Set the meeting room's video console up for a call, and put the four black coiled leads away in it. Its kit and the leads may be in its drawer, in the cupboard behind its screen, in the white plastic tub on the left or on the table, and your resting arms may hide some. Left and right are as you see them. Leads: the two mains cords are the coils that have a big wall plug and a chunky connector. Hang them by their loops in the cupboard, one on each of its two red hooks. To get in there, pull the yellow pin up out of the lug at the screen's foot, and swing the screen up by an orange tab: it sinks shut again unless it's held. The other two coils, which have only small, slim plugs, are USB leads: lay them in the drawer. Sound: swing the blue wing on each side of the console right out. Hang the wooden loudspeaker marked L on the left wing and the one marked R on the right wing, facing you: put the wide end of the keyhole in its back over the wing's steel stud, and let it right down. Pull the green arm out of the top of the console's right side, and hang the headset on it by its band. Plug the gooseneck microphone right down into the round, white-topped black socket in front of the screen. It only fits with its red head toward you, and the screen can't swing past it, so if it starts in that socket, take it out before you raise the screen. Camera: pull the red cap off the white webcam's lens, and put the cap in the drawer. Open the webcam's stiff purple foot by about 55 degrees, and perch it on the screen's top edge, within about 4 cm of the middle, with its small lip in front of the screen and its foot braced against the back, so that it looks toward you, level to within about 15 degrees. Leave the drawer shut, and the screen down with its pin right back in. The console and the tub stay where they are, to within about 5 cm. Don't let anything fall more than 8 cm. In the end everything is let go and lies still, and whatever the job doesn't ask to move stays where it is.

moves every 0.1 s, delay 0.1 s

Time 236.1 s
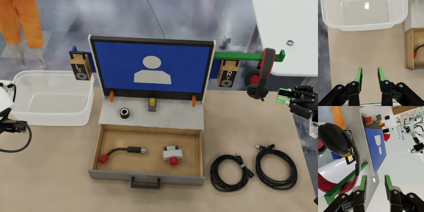C555 R592686391409516538460483410034e597627274 L392693364502592539600500493031e340636230

R470497483501504482506
R471499483501504482500
R471500484500503481500
R471499484500502481500
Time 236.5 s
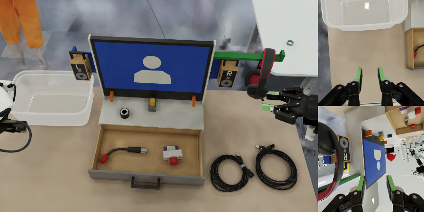C555 R580685384418540542453497412041e595621251 L392693364502592539600500493031e340636230

R471498483499501481500
R472499483499502481500
R472499484499502481500
R472499484499501481500
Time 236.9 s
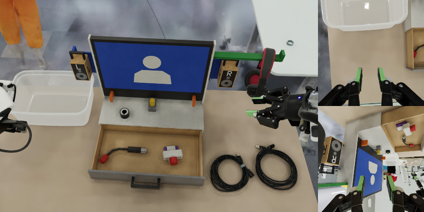C555 R567684378434562542453510412041e594620235 L392693364502592539600500493031e340636230

R474499484498500481500
R474498484498501481500
R474498483498501481500
R474498483498500481500
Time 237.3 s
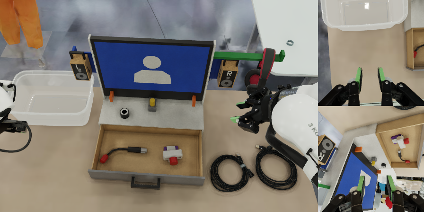C555 R555683372453579540458520411041e591621228 L392693364502592539600500493031e340636230

R474497484497500481500
R474497485496500481500
R474499487496499481500
R475502490496499482500
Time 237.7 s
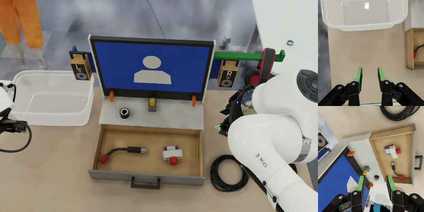C555 R543683365477591536467527410041e585622226 L392693364502592539600500493031e340636230

R476506495495499482500
R475508497494499482500
R475512500494499482500
R476514502494499482500
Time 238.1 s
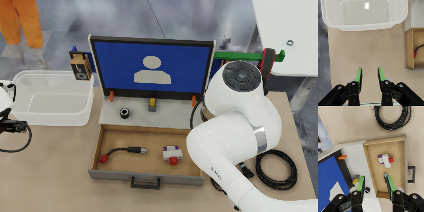C555 R532686362501596527478527406041e579621234 L392693364502592539600500493031e340636230

R475517504494499482500
R475517506493499482500
R475519507494499484500
R473519507495499486500
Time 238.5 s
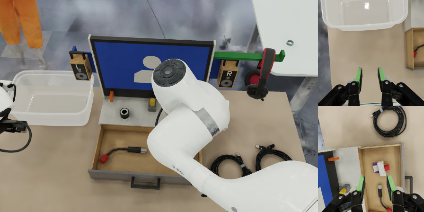C555 R522694364525595518487522403041e575622253 L392693364502592539600500493031e340636230

R477516504496499489500
R477516504497500492500
R476518506498500494500
R472521505498500494500
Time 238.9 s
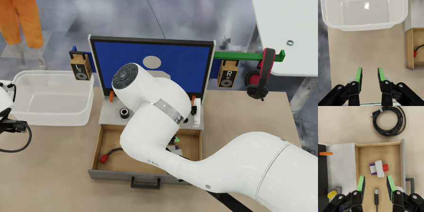C555 R512703366538591513492517402041e570627272 L392693364502592539600500493031e340636230

R481513503499501496500
R482511504
R479514504
R471524504500500499500
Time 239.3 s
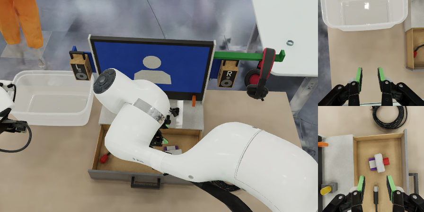C555 R503709368542590512493516402041e564633282 L392693364502592539600500493031e340636230

R481518504
R483512505e482513506
R478513504e479514505
R469523503
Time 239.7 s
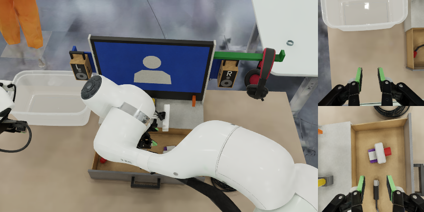C555 R496716370543590511493516402041e559639287 L392693364502592539600500493031e340636230

R480518504
R484512506
R478513504
R472521503
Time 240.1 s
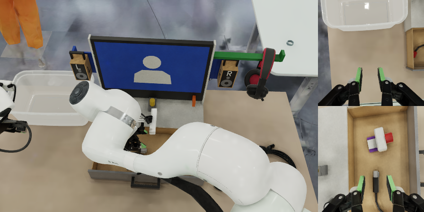C555 R486724371543590511493516402041e551646291 L392693364502592539600500493031e340636230

R481517505e476521502
R486509504e481515497
R485506501
R485511501
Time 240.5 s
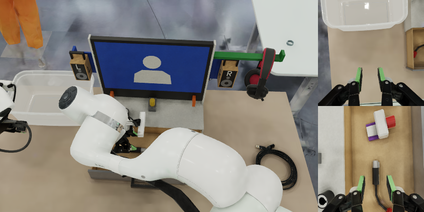C555 R477731373543590512493516402041e542655293 L392693364502592539600500493031e340636230

R490511504
R492505503
R493503500
R493503501
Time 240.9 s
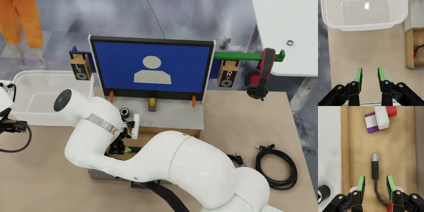C555 R473735374543590511493516402041e538661294 L392693364502592539600500493031e340636230

R494504501e489509496
R494504501e489509495
R493504500
R495503501
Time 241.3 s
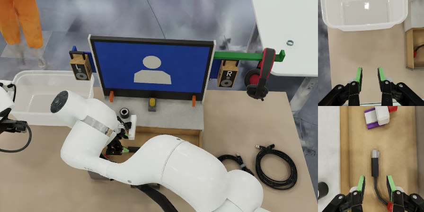C555 R470737374543589511493516402041e535664293 L392693364502592539600500493031e340636230

hold
hold
R500498498
hold
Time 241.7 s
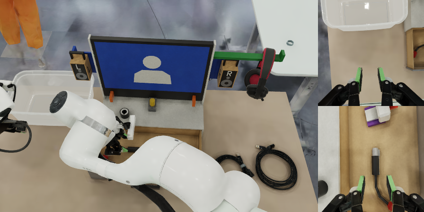C555 R469738375543589511493516402041e534666294 L392693364502592539600500493031e340636230

hold
hold
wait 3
R505511502
R509520503
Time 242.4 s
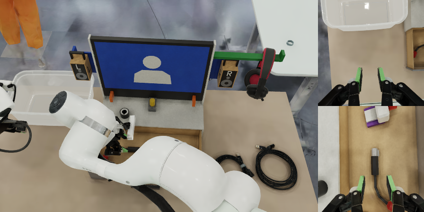C555 R470738374543589511493516402041e534665294 L392693364502592539600500493031e340636230

R511524504
R508516503
R505510501
R503507500
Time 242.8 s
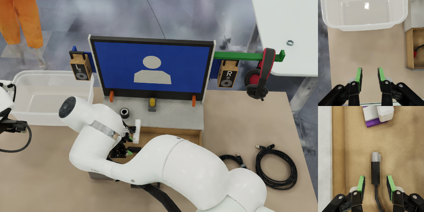C555 R473746375543589511493516402041e536663294 L392693364502592539600500493031e340636230

R503507501e496499495
R503506502e495499494
R502506501
R503507500
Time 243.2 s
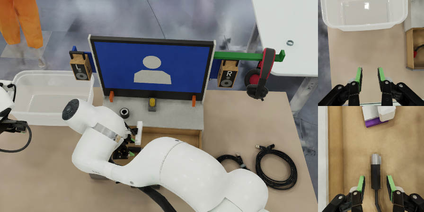C555 R475749376543589511492516402041e536662293 L392693364502592539600500493031e340636230

R504507502
R503506501
R501502500
Re497501497
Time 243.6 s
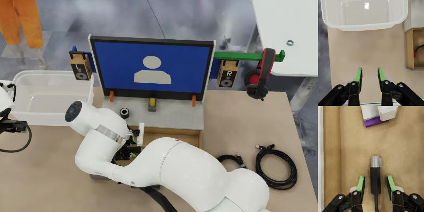C555 R476751376543589511493516402041e536662293 L392693364502592539600500493031e340636230

R500500501499500500460e496501497
R499501500499500500460
R499500500500500500461
R499500500500500500470
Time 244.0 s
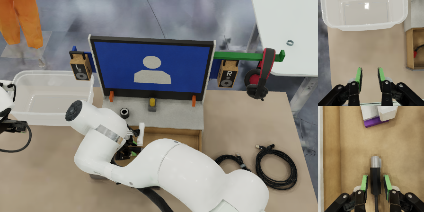C555 R476751376543590510492515401030e535662292 L392693364502592539600500493031e340636230

R500500500500500500479
R500500500500500500480
R500500500500500500480
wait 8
R500479493
R499458486
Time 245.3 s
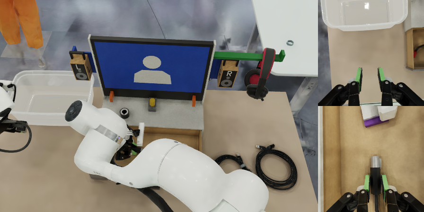C555 R476751376543590511492515402020e535662292 L392693364502592539600500493031e340636230

R499444489500500504490
R499450497501500509490
R501469507502500514490
R499479506502499518490e527465483
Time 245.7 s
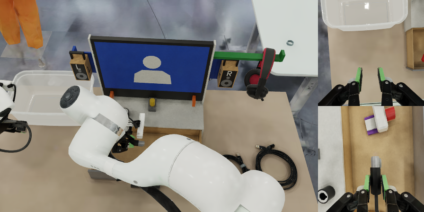C555 R475730374535593513490517402020e541650287 L392693364502592539600500493031e340636230

R498485503503499519490e527466480
R499486503503500519490
R498487503503500518490
R498487505503500519490
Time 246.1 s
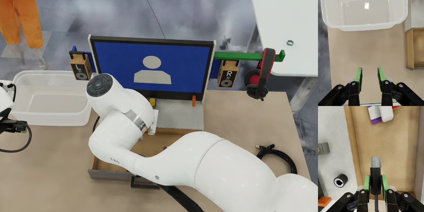C555 R474722376509598518486519403020e552638280 L392693364502592539600500493031e340636230

R497486505503500519490
R497487504502499519490
R496492508502499519490
R495497512502499519490
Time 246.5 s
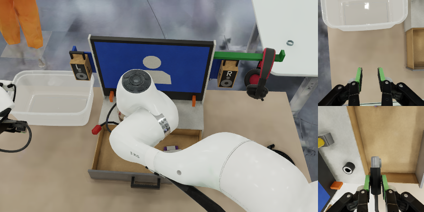C555 R472715380483596522480519404020e561631276 L392693364502592539600500493031e340636230

R494500514501499519490
R493500514501499520490
R493499515501499520490
R493500515501499520490
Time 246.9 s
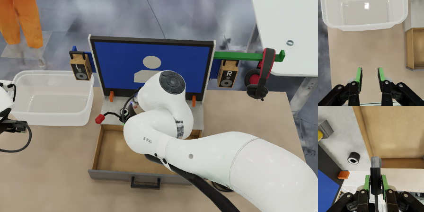C555 R471715386457587525476515404020e565631277 L392693364502592539600500493031e340636230

R493499516500499519490
R493498516500499519490
R492498516500498520490
R492498517501498520490
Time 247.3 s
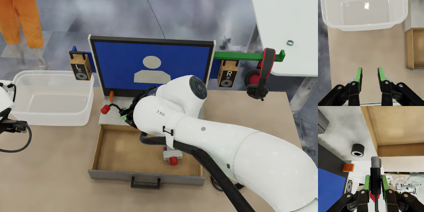C555 R468715393435572525473509404020e567633282 L392693364502592539600500493031e340636230

R494498518501499520490
R493498517500499520490
R494501516500499514490e502512518
R497504514501499508490e498510513
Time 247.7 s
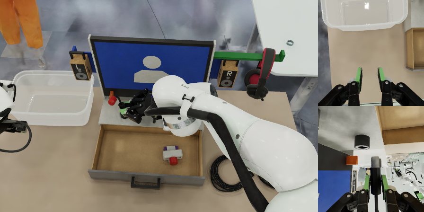C555 R467715400418551524473502404020e571637291 L392693364502592539600500493031e340636230

R496503509501500504490
R497502507
R500503509500500502490
R499502508500499503490
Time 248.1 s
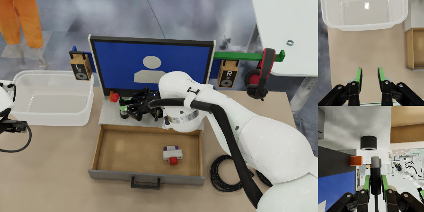C555 R466716403415546524473501404020e571640294 L392693364502592539600500493031e340636230

R499502507500499503490
R500502507500500503490
R499501505
R499500502
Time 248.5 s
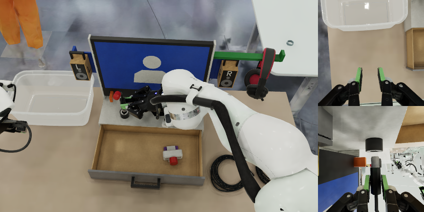C555 R466718407413543524474500404020e571643298 L392693364502592539600500493031e340636230

hold
hold
hold
hold
hold
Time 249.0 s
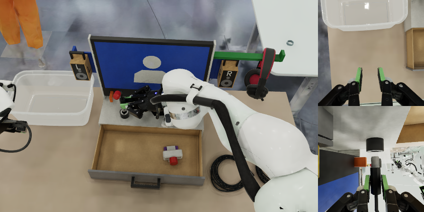C555 R466718407413543524474500404020e571643298 L392693364502592539600500493031e340636230

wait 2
R500503500
R500506500
R499506500
R499506500
R500505500
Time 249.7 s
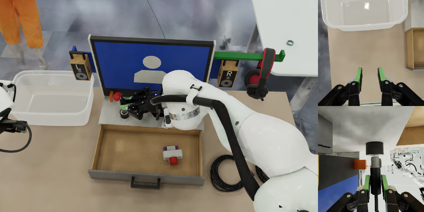C555 R466719407413543524474500403020e571644299 L392693364502592539600500493031e340636230

R500505501
R500506501
R500507500
R500507500
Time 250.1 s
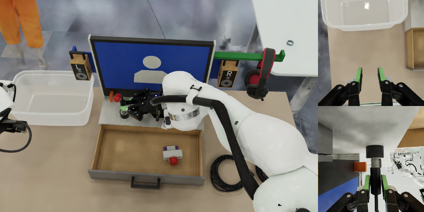C555 R466721407413543524474500403020e571645299 L392693364502592539600500493031e340636230

R500507500
R500506500
R500506500
R500507500
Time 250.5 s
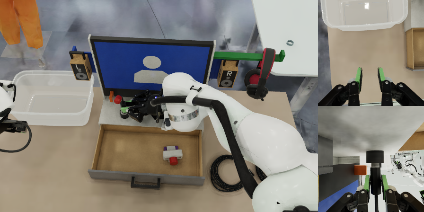C555 R466724407413543524474500404020e571646300 L392693364502592539600500493031e340636230

R500507500
R500506500
R500504500
R500503500
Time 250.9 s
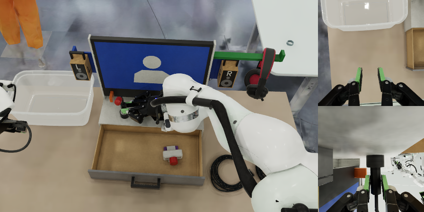C555 R466725407413542524474500404020e571646301 L392693364502592539600500493031e340636230

R500503500
R500503500
R500503500
R500503500
R500503500
R500503500
R500503500
R500503500
R500505500
R500507500
R500507500
R500507500
R500507500
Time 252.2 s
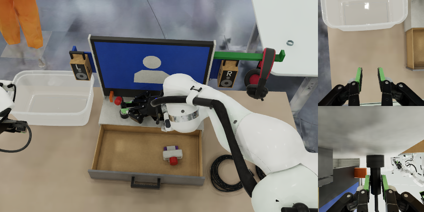C555 R466725407412542524474500403020e571646301 L392693364502592539600500493031e340636230

R500507500
R500507500
R500507500
R500507499
R500507499
R500507499500500499514
R500507499500500499508
R500507499500500499508
R499502500
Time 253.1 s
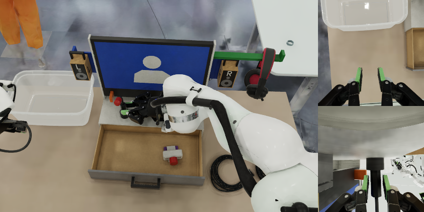C555 R466727407413542524474500404027e571647301 L392693364502592539600500493031e340636230

R499502500
R499502500
R499502500
R499502500
R499502500
R499502500
R499502500
R499502500
R499502500
R512496497
R524490494
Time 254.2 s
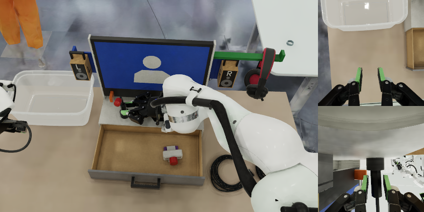C555 R466727407413543524474501404028e571647301 L392693364502592539600500493031e340636230

R532486486
R528482481
R523487476
R524488476
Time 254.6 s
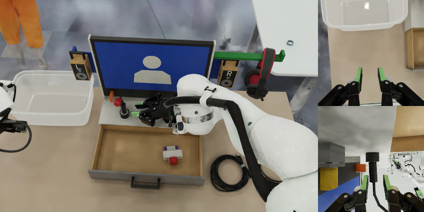C555 R477722402413543524474501404028e576639294 L392693364502592539600500493031e340636230

R530494479499500497500
R533499482498500493500
R533502484497500491500
R520499490498499495500
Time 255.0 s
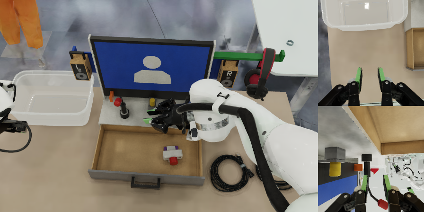C555 R489721393416549524473501404028e579632284 L392693364502592539600500493031e340636230

R521501490498499495509
R527504489498500493509
R536503484498500491507
R523498488499500495500
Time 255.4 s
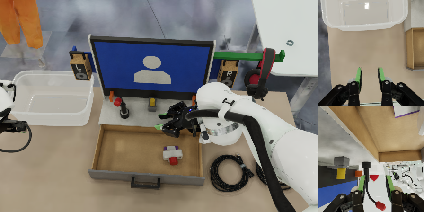C555 R500723389421557522474501403037e580628279 L392693364502592539600500493031e340636230

R522501489498500495500
R528505489498500493500
R536503485497500491500
R522498488498500494500
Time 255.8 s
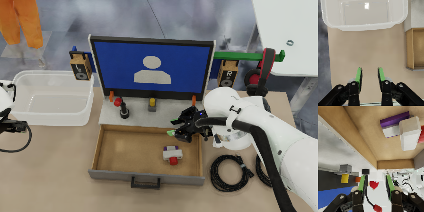C555 R511725384427565520474501403037e581625272 L392693364502592539600500493031e340636230

R521501489498500494508
R527504488498500493508
R536503485498500491507
R523499489498500494500
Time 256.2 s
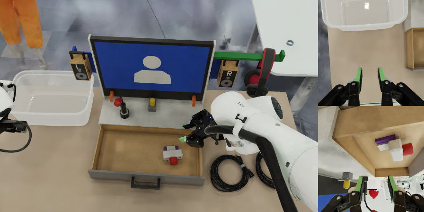C555 R521727379434573518475501403046e581623266 L392693364502592539600500493031e340636230

R521501489498500494500
R528504488498500493500
R537503484498500491500
R523499489498500494500
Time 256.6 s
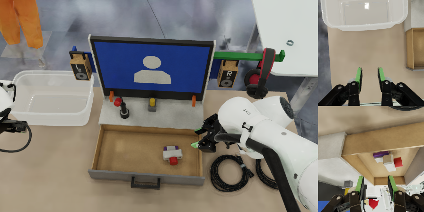C555 R530728375440578516475501403046e581622261 L392693364502592539600500493031e340636230

R521501490498501494506
R528504489498500493506
R537503484498500491500
R522499488498500495500
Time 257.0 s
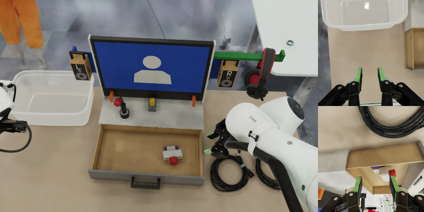C555 R541730370448584514475501403052e582621256 L392693364502592539600500493031e340636230

R521501489498501494500
R528504489498501492500
R537503485498500491500
R522500489498500495500
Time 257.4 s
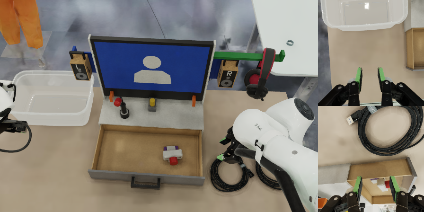C555 R554732364459590511476501403052e581620251 L392693364502592539600500493031e340636230

R522501490498501494500
R528503488498500492500
R536503484498500491500
R523501489499501495500
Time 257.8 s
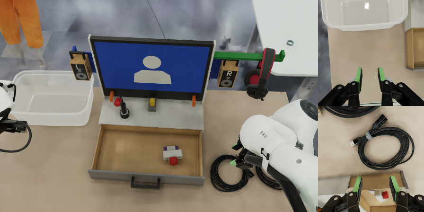C555 R565733359468594509476501403052e581620247 L392693364502592539600500493031e340636230

R522501490499501494500
R528503488498500492500
R536503485497501491500
R523501489498501494500
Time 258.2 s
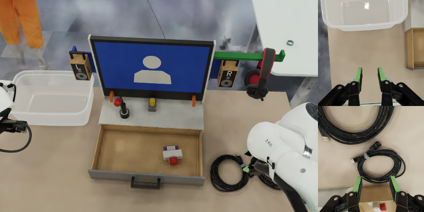C555 R576735354477597506477501403052e580620243 L392693364502592539600500493031e340636230

R522501490499500494500
R528502487499500492500
R534503485498501491500
R523502490499501494500e503500494
